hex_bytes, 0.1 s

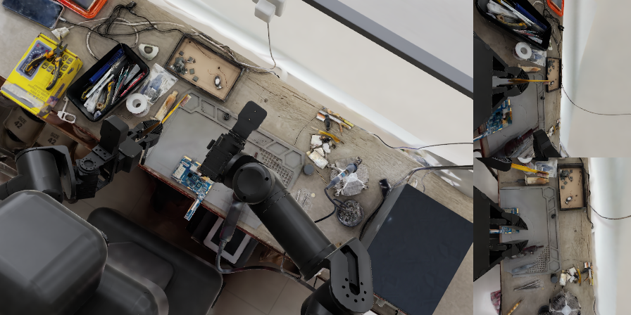R -9 1254 182, 7 99 15, 83 3 -56, 25. L -193 1259 252, 53 62 58, 78 -10 -61, 4. Camera 1363, 0 99 14, 100 0 0

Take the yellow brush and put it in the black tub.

79B8A37FC8308727ACBA48067907F68188087E8FFF
